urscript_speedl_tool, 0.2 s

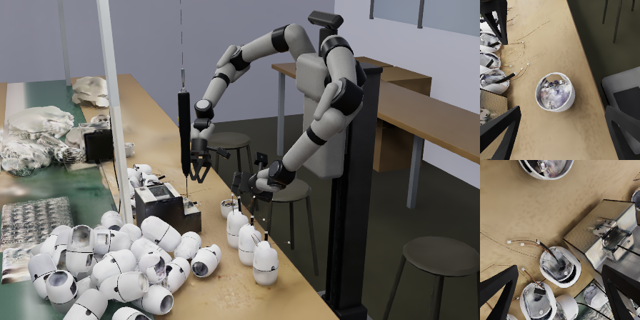R -147 734 1824, -5 88 -47, -17 -47 -87, 89. L 20 743 1728, -35 59 73, 92 36 16, 89. Camera 857, 0 34 94, 100 0 0

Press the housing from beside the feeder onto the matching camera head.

speedl(in_tool([-0.055, 0.010, -0.001, 0.08, -0.31, -0.61]), a=5) # right
rq_move(1) # right
speedl(in_tool([-0.012, 0.008, 0.020, 0.35, 0.30, -0.56]), a=5) # left
rq_move(0) # left
